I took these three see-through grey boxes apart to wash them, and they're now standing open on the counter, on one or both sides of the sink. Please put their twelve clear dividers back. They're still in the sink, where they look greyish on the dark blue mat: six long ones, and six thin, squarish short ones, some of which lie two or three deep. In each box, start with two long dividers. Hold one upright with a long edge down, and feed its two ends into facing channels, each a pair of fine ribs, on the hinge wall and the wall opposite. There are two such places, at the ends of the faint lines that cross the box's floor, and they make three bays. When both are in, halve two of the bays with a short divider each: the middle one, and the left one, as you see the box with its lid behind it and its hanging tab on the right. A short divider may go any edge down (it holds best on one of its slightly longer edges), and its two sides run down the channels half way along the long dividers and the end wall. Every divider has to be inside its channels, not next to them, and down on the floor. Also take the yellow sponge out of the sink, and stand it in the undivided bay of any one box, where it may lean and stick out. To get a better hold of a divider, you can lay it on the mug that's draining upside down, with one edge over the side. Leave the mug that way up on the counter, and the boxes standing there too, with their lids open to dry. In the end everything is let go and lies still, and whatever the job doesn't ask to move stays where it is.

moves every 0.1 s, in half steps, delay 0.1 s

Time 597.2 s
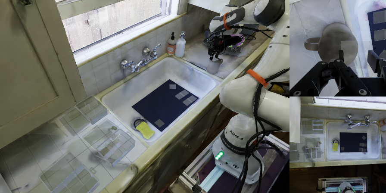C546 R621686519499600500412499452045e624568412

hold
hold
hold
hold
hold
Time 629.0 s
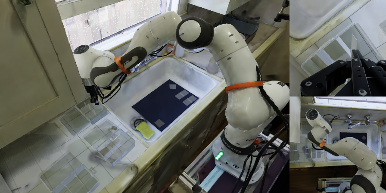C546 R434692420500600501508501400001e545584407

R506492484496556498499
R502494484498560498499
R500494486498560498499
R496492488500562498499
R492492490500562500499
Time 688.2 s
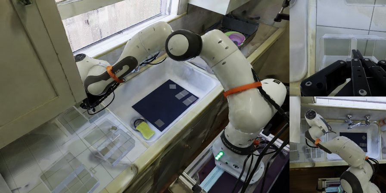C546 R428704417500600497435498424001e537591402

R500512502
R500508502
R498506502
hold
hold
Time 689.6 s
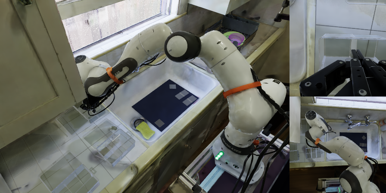C546 R428706417500600498435499424013e536592402

hold
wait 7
R500480498
R500460500
R490444502
R484432504
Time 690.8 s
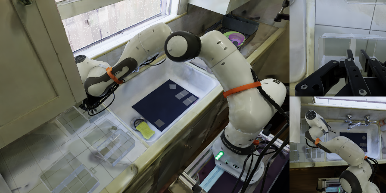C546 R427705417500600498435498424018e536592402

R476430505
R472432505
R480450502
R488468498496500494500
R496484494496498496500
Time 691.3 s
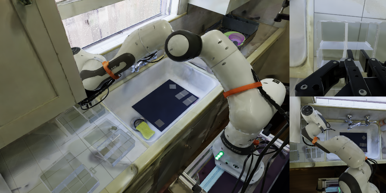C546 R422695419498600500434499425018e535591400

R502492494494498496500
R504496496494498496500
R504496498494498496500
R502496498494498496500
hold
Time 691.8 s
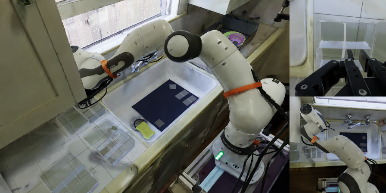C546 R422694419500600499434499425018e535591399

hold
hold
hold
hold
hold
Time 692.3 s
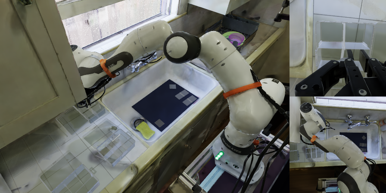C546 R422694418501600497435499424018e534592399

hold
hold
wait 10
R516506504502502500482
R530512507502502500482
R544518509504504500486
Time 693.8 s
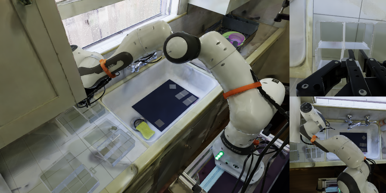C546 R422694418501600497435499424004e535591400

R552522511504506502500
R556520513506506502500
R558518513506508502500
R554516511508508502500
R550514509508508502500
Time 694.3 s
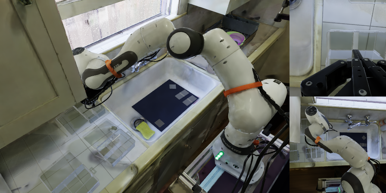C546 R430699421502600496433499425000e538589402

R536512505508506504500
R524510501508504504500
R516508500508504504500
R510508500508504504500
R506508500506504504500
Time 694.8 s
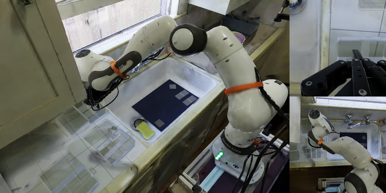C546 R434702421502600497433499426000e540587404

R506510500506502504500
R504512500506502504500
R502514500506502504500
R502516500506504504500
R500518500506504504500
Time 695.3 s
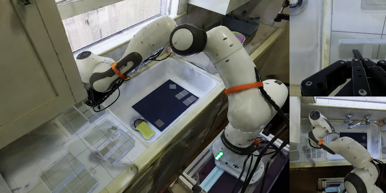C546 R435703421502600498433500426000e540587404

R498520498506504504500
R498520498506502504500
R498518494504502504500
R500514490504504504500
R502512488504504504500
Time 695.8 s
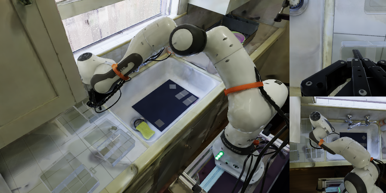C546 R436705421503600498433500426000e541587404

R504510488504504506500
R508506488506502506500
R510504488506502506500
R514500488506504504500
R518496488506504504500
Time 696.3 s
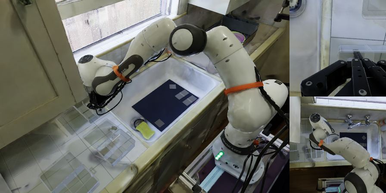C546 R437707419502600498433500426000e541587404

R518494488506504504500
R520494488506502504500
R520494488504502504500
R520494488504502504500
R518494490504504504500
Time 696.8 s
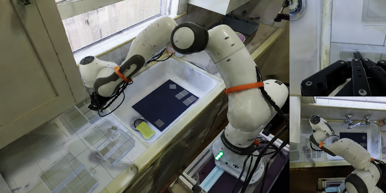C546 R439707417502600498433500426000e542585404

R514494492504504504500
R510494492504504504500
R506494494504504504500
R502494496504502504500
R498492500504502504500
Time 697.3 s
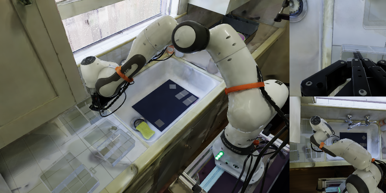C546 R440707417502600498432500426000e542584404

R496490502504502504500
R492488504
R492478504
R492470504
R492460504
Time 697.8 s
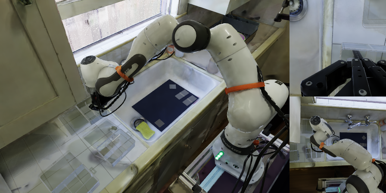C546 R439705418501600499432500426000e543583404

R494456502
R498454498
R502454496
R506466494
R508476492
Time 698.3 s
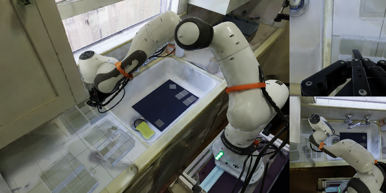C546 R437698419499600501432500426000e544580403

R508488492
R510494490
R510496490
R508494490
R506494492
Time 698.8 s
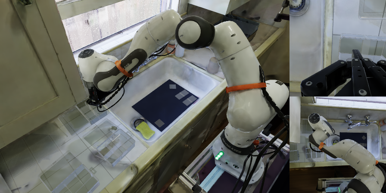C546 R438698419500600500432500427000e544579403

R504494494
R504496496
hold
hold
hold
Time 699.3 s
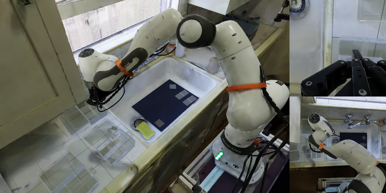C546 R439697418500600500432500427000e545579403

hold
hold
hold
R526502513500510500540
R553504523500518500540
R577506532500524500540
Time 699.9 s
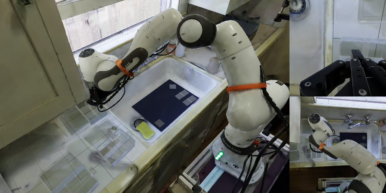C546 R441697418501600500429501429013e547577404

R563504527502518502540
R567502526502520504538
R571502524502522504528
R579502526502526504519
R562500521502520504509
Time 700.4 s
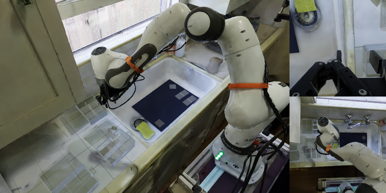C546 R453698424502600499421501439056e553572405

R565500525504520504500
R567500526504522504500
R577502530504526504500
R557500523504520506500
R561498525504520506500
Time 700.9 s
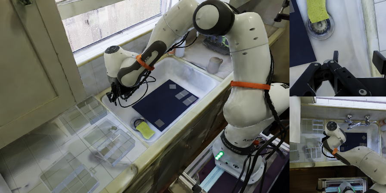C546 R469700429502600499412501453061e561566405

R565498527502522506500
R573500530502526504500
R553498525504520504500
R555500527504520504500
R557500529504522506500
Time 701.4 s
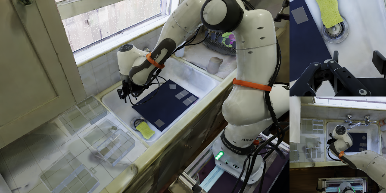C546 R481701434502600499406502465061e567562405

R567502534504526506500
R575504540504528506500
R579506544504528504500
R575506544504528504500
R571508546504528506500
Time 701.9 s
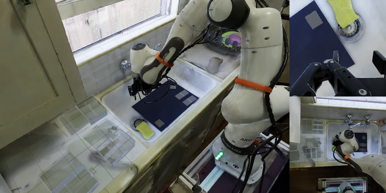C546 R498704441502600499401502484061e573558404

R569510546504528506500
R567510546504528506500
R567512548504528504500
R565514549504528504500
R561516551504528504500
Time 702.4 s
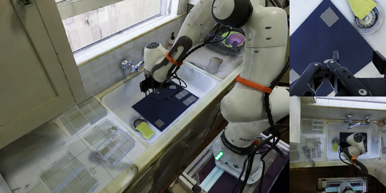C546 R512707449502600500400502502061e577557405

R559518553504528506500
R559520557504528506500
R557522557504526506500
R555528559502526506500
R553534561502528506500
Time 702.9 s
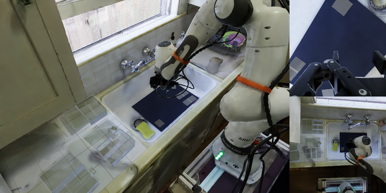C546 R528710459502600501402502521061e582557406

R549538561502528506500
R546544567502528506500
R542546573502528506500
R542550577502526506500
R540552581504526504500
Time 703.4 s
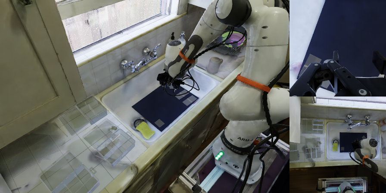C546 R543714469502600501409501541061e586560411

R540554583504526504500
R540556583504528504500
R520546566502518506500
R522546567502518506500
R526548571502520504500
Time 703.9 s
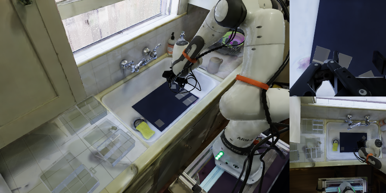C546 R553720478502600501416501555061e589565416

R538552577504524504500
R525546565504518504500
R529550565502518504500
R530552569502520504500
R538556575502522502500
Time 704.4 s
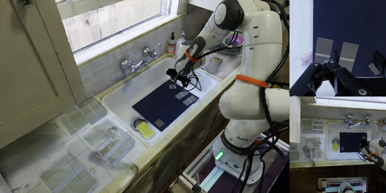C546 R563725488501600501426500568061e592572421

R540568577502522502500
R536576569502520502500
R527578561502516502500
R513564546502510500500
R501562538
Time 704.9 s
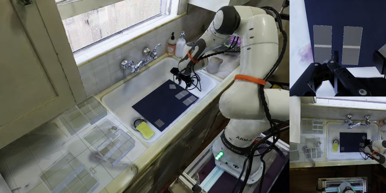C546 R572732496501600501436500576061e595579425

R493556532
R491554528502500502500
R491552526
R491550524
R491548524504500500500
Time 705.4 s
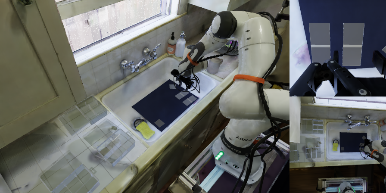C546 R573738498501600501438500578061e595584428

R491544524
R491544524
R492542522
R490536520
R488530520
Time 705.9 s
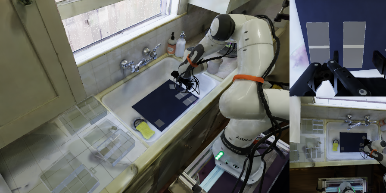C546 R574742499501600501439500579061e595588429

R488526518
R488524518
R488522518
R490522514
R492518510
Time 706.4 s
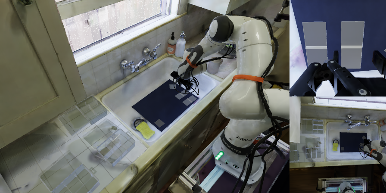C546 R573744500501600502439499579061e594590430

R498510506
R502502504
R504496502
R504494500
R502494498
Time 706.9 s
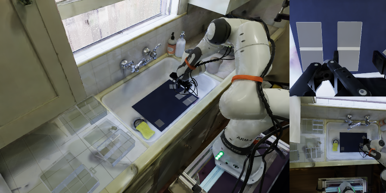C546 R572746501501600503438498578061e593592431

R502496496
R502496496
R500496496
R500496496
R502496496
R502496496
R502496496
R502496496
R500496496
R500496494
R500496494
R498496494
R498498496
R498498496
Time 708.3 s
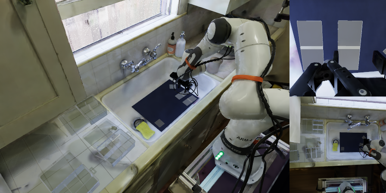C546 R573746501501600503438499578061e594592431

hold
hold
hold
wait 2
R502518500500502500495
R506536498500502500495
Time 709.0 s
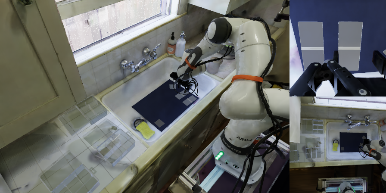C546 R572746501501600503438499578060e594592431

R506536498
R506546500
R506550506
R506550512
R504548518
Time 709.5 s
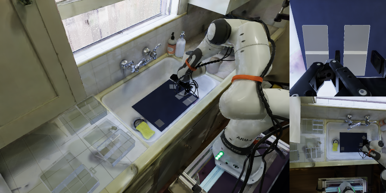C546 R573750498501600500438501579056e594594431

R502546522
R501544524
R501538524
R501538524
R502538522
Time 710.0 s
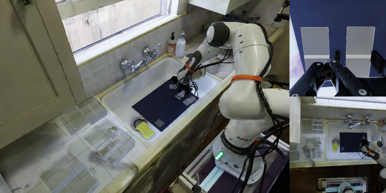C546 R574754497501600500439501579056e594597432

R500538522
R500536522
R500532522
R500528522
R500524522
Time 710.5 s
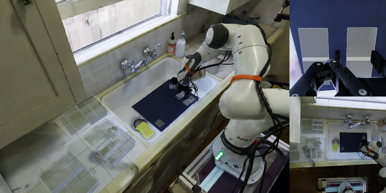C546 R574756498500600500439500579056e594600433

R500522522
R500520518
R500516512
R498510506
R500504502
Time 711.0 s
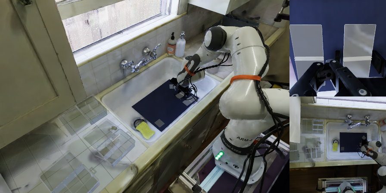C546 R574759500501600503438499579056e593602433

R500500500
hold
R500498500
R500496498
R500494498
R500492496
R500490496
R500490496
R502488494
R502486494
R502484492
R502482492
R502482492
R502482490500500500460
R502482490500500500460
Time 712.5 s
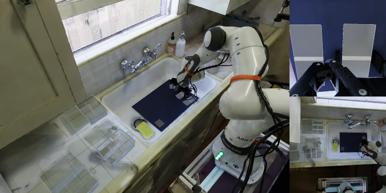C546 R574758500501600503438499578055e593602433

R500484492500500500460
R500488488500500500460
R502488488498500500460
R502488488498500500460
R502486490
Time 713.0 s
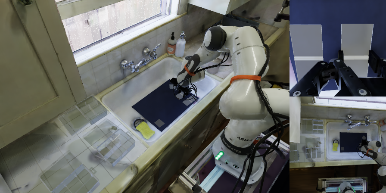C546 R573758500501600503438498578046e593601433

R502488494
R502490496
R502494498
hold
hold
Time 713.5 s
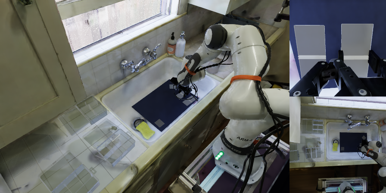C546 R574756499501600503438498578046e593599433

R502504500
R502504500
R502504502
R500504502
R498504502
R498504500
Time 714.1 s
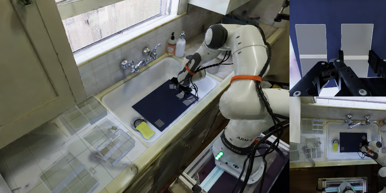C546 R574756499501600502438499578046e593599433

R498504500
R498504500
R496504502
R496504502
R496504502
R498504504
R500504504
R500502504
R500502504
R500502504
hold
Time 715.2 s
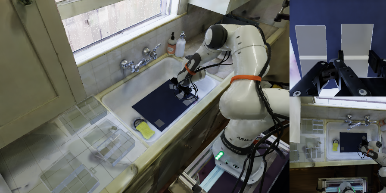C546 R574756499501600502438499578046e593599433

hold
R502464504500496500490
R502428506500492500490
R506390512500480500490
R512362514498470500490
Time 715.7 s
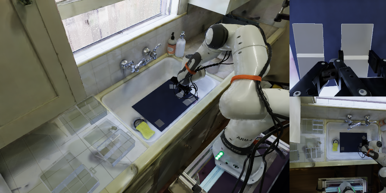C546 R573752502500600503436498577046e595596432

R518346514498458498490
R522340510496450498490
R522344508496444498490
R520348506496442498490
R518352506496440498490
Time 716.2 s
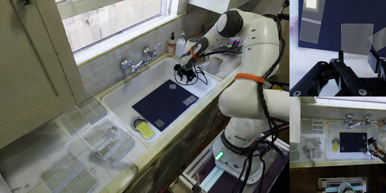C546 R576729510500600503419498559046e601584427

R516356506496440498490
R520362506498440498490
R522366510498440500490
R534378509498440500490
R544388509498442500490
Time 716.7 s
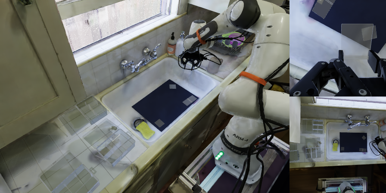C546 R580704515500600502404499527046e608572420

R558404503496442500490
R568414500496442500490
R574432494496444502490
R576446488498448502490
R564460485498456504490
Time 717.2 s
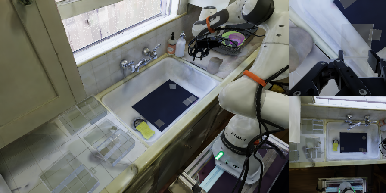C546 R596687518501600501401501490046e615566414

R564466483498460504490
R566468480498460504490
R564470481498460502490
R562472481498462502490
R552476483498468502490
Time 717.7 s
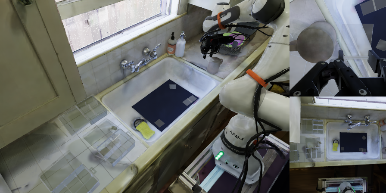C546 R610683517501600500405501469046e621564410

R542480487498472502490
R532482489498476502490
R518486492500480502490
R508494494500486502490
R500502496500490502490
